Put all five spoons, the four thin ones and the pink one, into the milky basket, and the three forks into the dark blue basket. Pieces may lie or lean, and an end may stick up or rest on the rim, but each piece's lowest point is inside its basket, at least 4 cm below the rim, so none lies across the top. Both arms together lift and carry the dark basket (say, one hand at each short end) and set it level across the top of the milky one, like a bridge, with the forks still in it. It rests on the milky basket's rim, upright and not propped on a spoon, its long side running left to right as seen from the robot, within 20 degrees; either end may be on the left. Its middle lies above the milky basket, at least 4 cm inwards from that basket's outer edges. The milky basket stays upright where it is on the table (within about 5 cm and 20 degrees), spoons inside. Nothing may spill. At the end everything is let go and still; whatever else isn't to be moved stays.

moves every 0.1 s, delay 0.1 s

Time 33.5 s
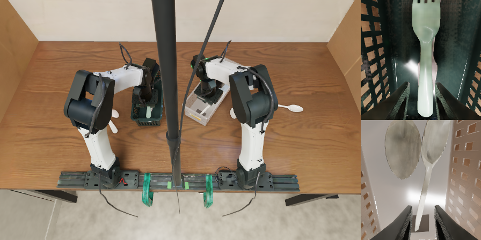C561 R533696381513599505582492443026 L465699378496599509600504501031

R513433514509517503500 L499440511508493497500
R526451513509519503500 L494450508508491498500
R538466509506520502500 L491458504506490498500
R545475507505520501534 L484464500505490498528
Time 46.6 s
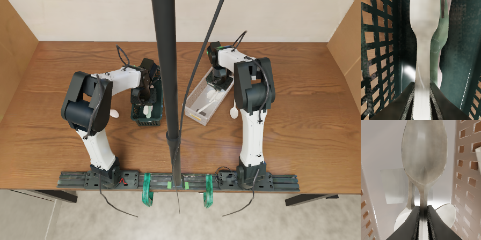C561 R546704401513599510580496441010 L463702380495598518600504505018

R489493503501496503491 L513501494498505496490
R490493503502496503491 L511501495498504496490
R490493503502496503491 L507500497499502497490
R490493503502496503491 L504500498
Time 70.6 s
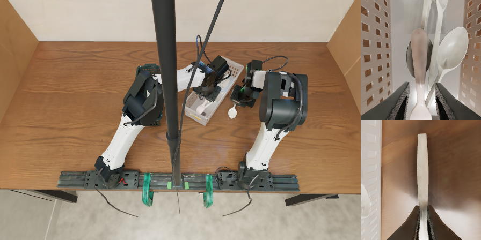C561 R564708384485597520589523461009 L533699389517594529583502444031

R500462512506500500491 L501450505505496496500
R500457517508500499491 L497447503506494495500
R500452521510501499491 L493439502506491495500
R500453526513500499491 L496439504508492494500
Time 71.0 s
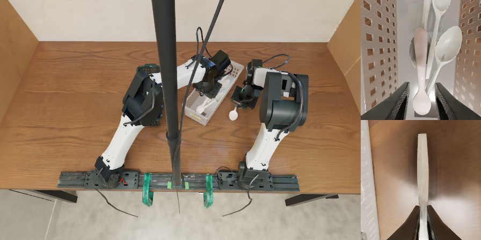C561 R564705379485598511588518457009 L532691388515595527584502446031

R500450528515500498491 L485447504510491493500
R499449525513500498491 L470460499509491494500
R499446525513500498491 L455470494508489496500
R499450526514499499491 L462476496506490497500
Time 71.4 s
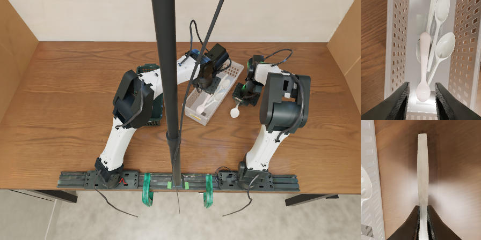C561 R565701380487599511588516455009 L529682387519592534586500449031

R496450525514499499491 L458480499506489498517
R494449523513499498491 L455484499506489497517
R493447523513500498491 L448485496506488498508
R493450524514499498491 L458483499506490498500
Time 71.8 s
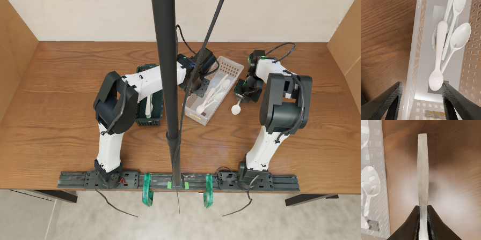C561 R565695381490599510587514454009 L515681384518591538590500456047

R493450522513500498491 L459482499507490497500
R492450521512500498491 L456486497507490497500
R490447521513500498491 L447487495506488498500
R491452521514499499491 L458486498505490498500
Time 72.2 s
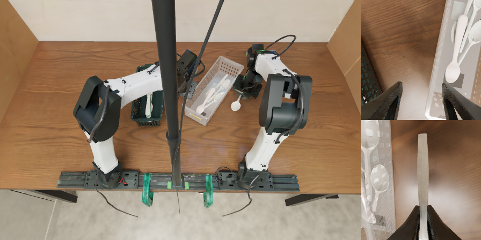C561 R564690382492599509587511452009 L505680383518589543592500462047

R489454520513500499491 L459486497506490497500
R487455519512500498491 L457489496506490497500
R484454520512500498491 L449490493506489498500
R486458519512500499491 L460488496506491498500
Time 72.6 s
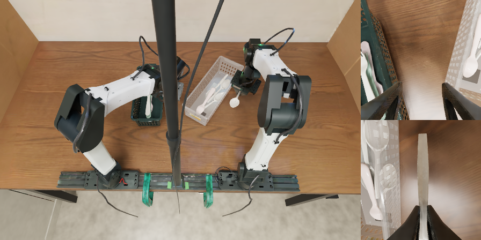C561 R562685383495599509587509451009 L493679381516587547595499469047

R485463518512500499491 L460489495506491498500
R481466517511501499491 L457491494506491498500
R477466517510501498491 L450492492506490498500
R481468517510500499491 L462491495505493499500
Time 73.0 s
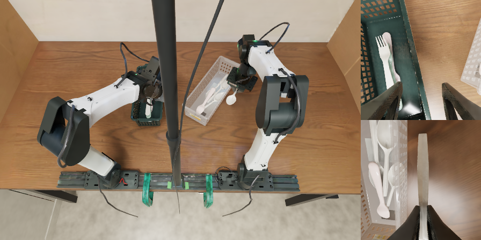C561 R557682384498599510587506450009 L479678379513584553598498479047

R482471518509501499491 L463492494505494499500
R481474516508501499491 L460494492505494498500
R476474517508501499491 L453495489505492498500
R480474516508501500491 L465493492505494498500
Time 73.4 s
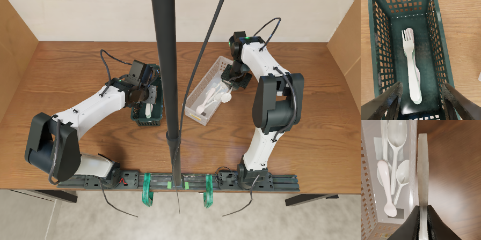C561 R554680385501600509586504449009 L468677377510582556599497485047

R479476516508501500491 L467498492505495498500
R477477516508502500492 L464503491505494497500
R474478516508501500491 L461505489504493498500
R471479516508502500491 L476501493503496498500
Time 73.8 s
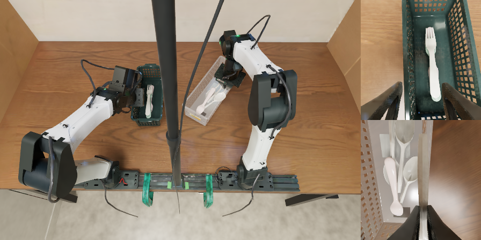C561 R548680386505600508585500448009 L456678375507579561600496493047

R469481517508503499491 L489498496
R472487516508503499491 L496497498
R476492515508503500491 L496497497
R481494514507503500491 L496497498
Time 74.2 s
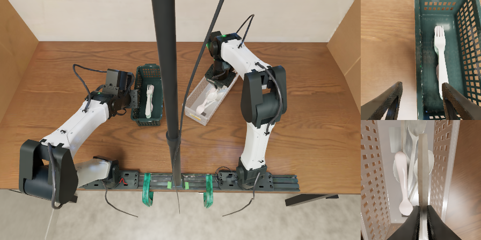C561 R541683387509599506584496446009 L453679374507579561600495495047

R481496515507502500491 L495497498
R483503515508501501491 L495496498
R486509515509500502491 L495497498
R491515510507499502491 L495497498
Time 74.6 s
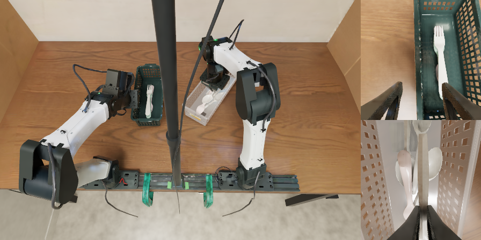C561 R538689389512599506582494443009 L453679374508579561600495494047

R494518506505499502491 L495496498
R493515506505498502492 L495496498
R492507506505498502492 L495496498
R492502508505498502492 L495497498
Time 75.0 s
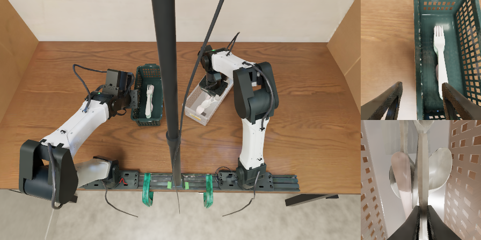C561 R538699388512599507581494442009 L453679374508579561600495494047

R491499509505498503491 L495497498
R491498510506498503491 L496497498
R491497509506498503491 L497498498
R491496509505498503492 L497498499
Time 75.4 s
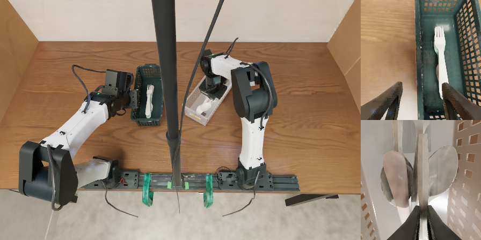C561 R538704389512599508581495442009 L452678374508578562600495495047

R491497507504498503492 L497498498
R491499506504498503491 L497499498
R491499505503498503491 L497499498
R490498504502498503492 L497499498
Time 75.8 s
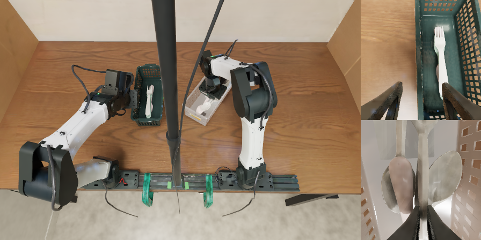C561 R538704390513599511581496442009 L452678374508578562600495495047

R490497503501498503492 L497498499
R490498503501498503492 L497498499
R490497503501498504492 L497498499
R490497503501498504491 L497499499
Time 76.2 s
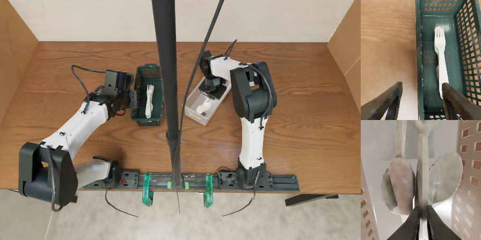C561 R538705390514598511581495442009 L452678374508578562600494495047

R490497503501498504492 L497499499
R490497503501498504492 L498499499
R490497503501498504492 L498499499
R490497503501498504491 L498499499
R490497503501498504492 L498499499
R491497503501498503492 L498499499
R492497503501498503492 L498499499
R493497502501498503492 L498499499
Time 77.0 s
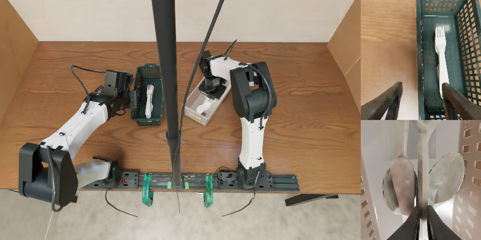C561 R538705390513598511581496442009 L452678374507578562600494495047

R493496502501498503492
R493496502501498503492
R493496501500498503492
R493496501500498503491
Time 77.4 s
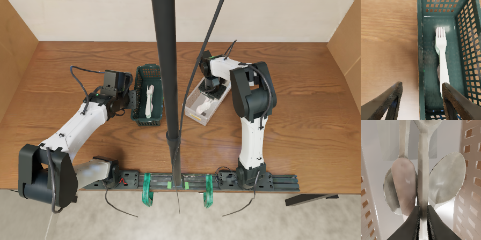C561 R538705390513598511581496442009 L452678374507577563600494496047

R493496501501498503492
R493496502501498503492
R494496501500498503492
R494496501500498503492
R494496502501498503492
R494496501501498503518
R494496501500498503518
R495496502501498502515
R497495503
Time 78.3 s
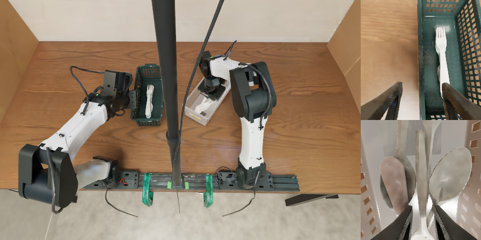C561 R537705390511599511582497442026 L452678374507578563600494496047

R497494503
R497494503
R497479503
R497464503
R496453506503498501500
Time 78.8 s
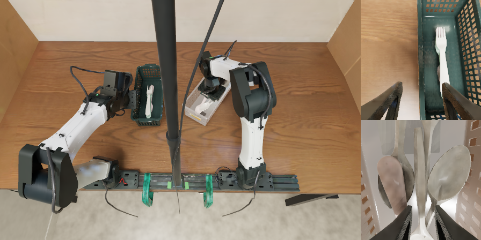C561 R537705388511599507582495442026 L452678374507577563600494496047

R492440518510496503500
R491433519513493504500
R491429518515490504500
R481430522517487504500
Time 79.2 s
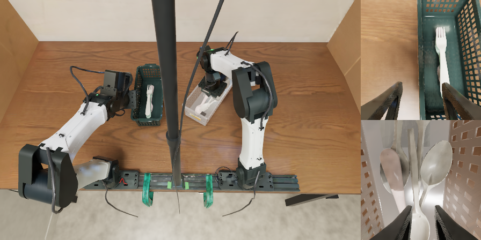C561 R537695388511599506583494445026 L452678374507577563600494496047

R471435524517485504500
R469443522516486503500
R466454523515486503521
R464463524514486503521
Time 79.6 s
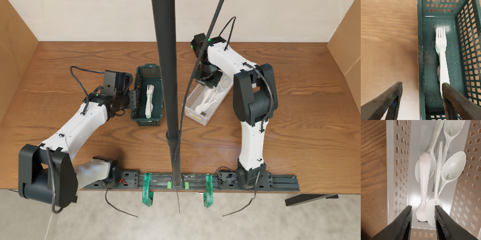C561 R529684393507598516589501454031 L452678374507577563600494496047

R463471523513487502511
R462479523512487501500
R460480526513487501500
R462478527513487501500
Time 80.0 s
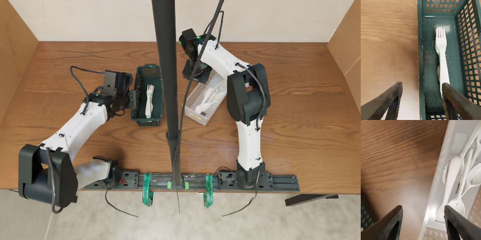C561 R517682397503597523594506466047 L452678374507577563600494496047

R461477527514487501500
R461477527515487501500
R462477526514487501500
R462477526514487500500
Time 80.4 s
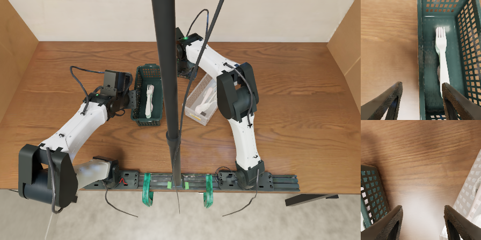C561 R502683404497595531598510481047 L452678374507577563600494496047

R463477526514488501500
R466477524514489501500
R474476520512491501500
R479476518511492500500
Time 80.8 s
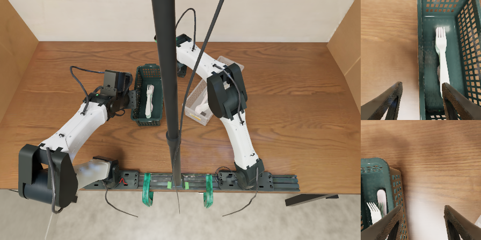C561 R492684409493593536599511491047 L452678374507577563600494496047

R481477518511493501500
R483478516511493501500
R485479514510493501500
R487478513510494501500
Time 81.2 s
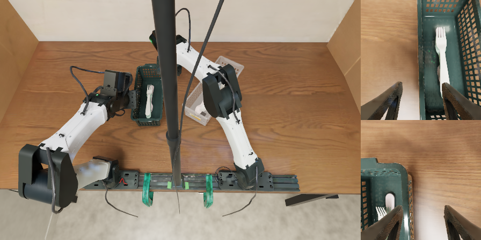C561 R487685412490592539599511499047 L452678374507577563600494496047

R487477514510495501500
R487476513510495501500
R487476513509496501500
R488476512509496502500
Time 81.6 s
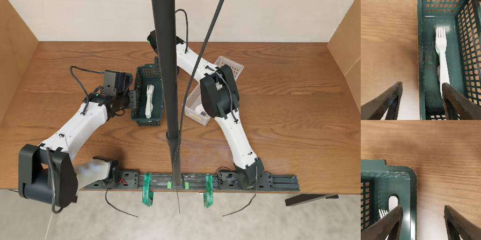C561 R484686413489591541599511502047 L452678374507577563600494496047

R492475511509497502500
R495475509508498501500
R496476507507498501500
R497476507507498501500
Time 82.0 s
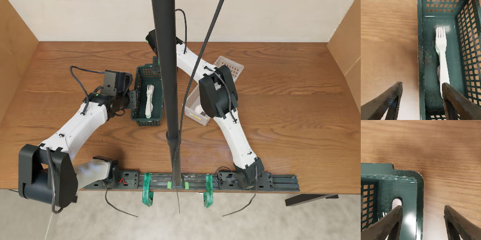C561 R483686414487590542599512504047 L452678374507577563600494496047

R497477507507498501500
R497477507507499501500
R497477507507499501500
R497477507506499501500
R497477507506499501500
R497477507507499501500
R497476507507499501500
R497476506507499501500
R497476506507499501500
R500500500500500500500
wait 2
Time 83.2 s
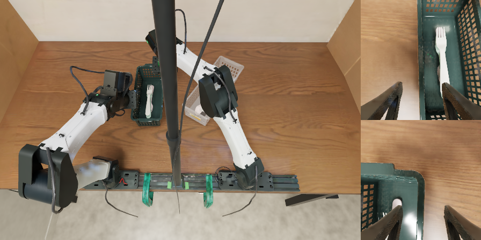C561 R483687414488590541599511505047 L452678374507577563600494496047

R499494501
R498488502
R498487502503500502500
R498488502503500502500
R496492505505498502500 L502510500500499500500
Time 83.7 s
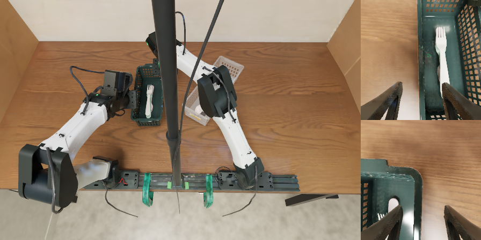C561 R483689414489591540599510504047 L452678374507577563600494496047

R493495507508497503500 L503520500500498500500
R494492505507497502500 L503519499
R496491503506496501500 L502521499498497500500
R494486506508496502500 L502519500499497501500
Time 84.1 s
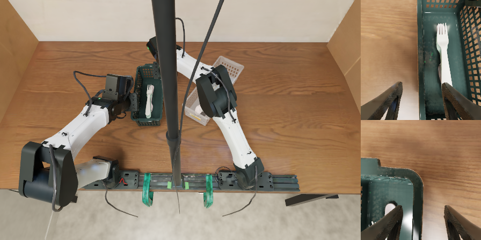C561 R482694415487589543599512506047 L452683374507577564600494496047

R495487505508496502500 L501519500499497501500
R496485503507497501500 L501518499
R496482503506497501500 L501515500
R496479504506498502500 L501514499
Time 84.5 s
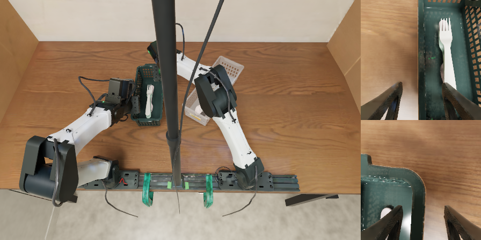C561 R481698415486589544599512508047 L452688374506577564600494497047

R497480504506498502500 L501512499
R497481504506498501500 L501511500
R497481504506498501500 L501511500
R496481505506498502500 L501512500
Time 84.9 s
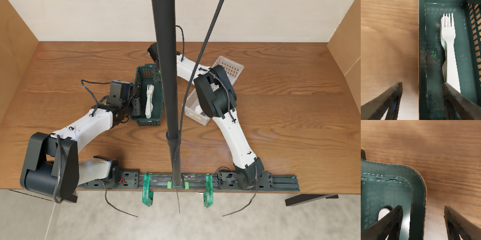C561 R481700416485588545599513508047 L452691374506577564600494498047

R497481504505499501500 L501509500
R497479503505499501500 L501507499
R497478504505499501500 L501504500
R497478504505499501500 L502503500
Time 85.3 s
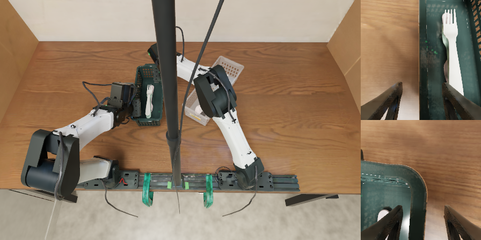C561 R481700416485588545599513508047 L452693374506577563600494498047

R497477504505499501500 L502503500
R497478504505499501500 L501503500
R497477504505499501500 L501503501
R497478504505499501500 L501502501
R497478504505499501500 L501503501
R497478504505499501500 L501502500
R497478504505499501500 L501502500
R497478504505499501500 L501502500
R497478504505499501500 L501502501
R498478505505499502500 L501502500
R498479504505499502500 L501502501
R499482504504500502500 L501502501
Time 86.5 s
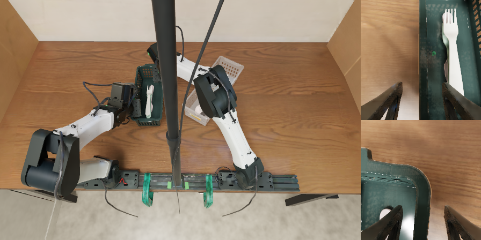C561 R480698416484587546599513510047 L452693374506577563600494498047

R500489503 L501502501
R500494502 L501501501
R500495502 L501501501
R500495502
R500495502
R500495502 L501501501
R500495502
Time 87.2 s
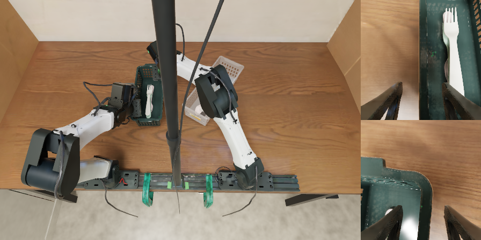C561 R480696416484587547599513510047 L452693374506577563600494498047

R500495502
R500495502
R500495502
R500495502
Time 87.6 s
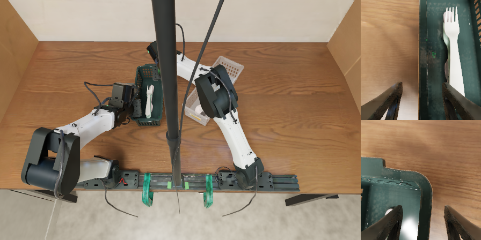C561 R480696416484586548599513510047 L452693374505578563600495499047

R500495501501500501460 L501499500500500500460
R500495501501500500460 L501499500500500500460
R500496501501500500474 L500499501500500500475
R500498500500498499490 L498500500500500501491
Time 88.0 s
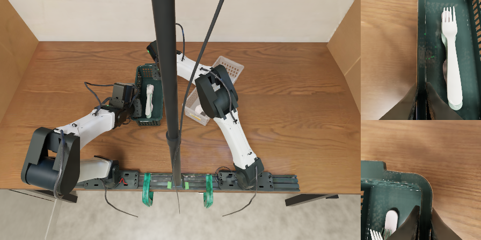C561 R480696417484586549599515506008 L453693374506577563600492500008

R500498499500495498493 L497500500500501502492
R499498499500494498493 L497500500500501503492
R499498499500494498493 L497500500500501503492
R497477495500494498493 L494481496
R495456491500494498493 L492463493500501503492
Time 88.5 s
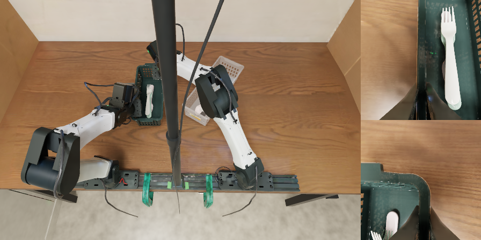C561 R481696416485586548599515505008 L453693373507578563600492500008

R487433484502494499493 L485442486502501503492
R481419481505494501493 L480432483504502504492
R478416475506495502493 L476430478505503504492
R479420472505495502493 L475433476505503504492
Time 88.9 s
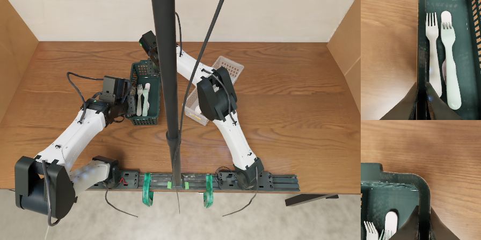C561 R476677408487588546599512505008 L449674365507579561600491501008

R498437477504501501493 L487448487504509504492
R516453485504507502493 L498462499503515504492
R529470488501511501493 L506475506501518504492
R538481489499512500493 L514484510500520503492
